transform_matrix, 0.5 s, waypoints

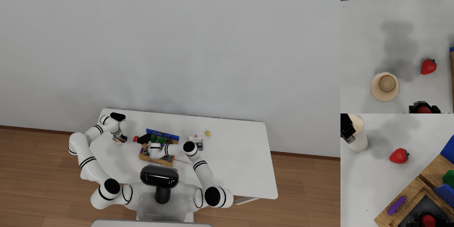R 355 124 92, 32 20 -93, 54 -84 0, 32. L 396 313 163, 11 -2 -99, -21 -98 0, 32. Camera -112 -28 1396, 51 1 -86, 4 -100 1
right matrix: 0.780 0.540 0.316 0.355 0.501 -0.841 0.202 0.124 0.375 0.001 -0.927 0.092; gripper: 0.032
left matrix: 0.972 -0.208 0.107 0.396 -0.207 -0.978 -0.025 0.313 0.110 0.002 -0.994 0.163; gripper: 0.032

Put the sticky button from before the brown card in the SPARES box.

right matrix: 0.779 0.541 0.318 0.355 0.502 -0.841 0.201 0.124 0.376 0.003 -0.927 0.122; gripper: 0.023
left matrix: 0.972 -0.208 0.107 0.396 -0.207 -0.978 -0.025 0.313 0.110 0.002 -0.994 0.162; gripper: 0.021
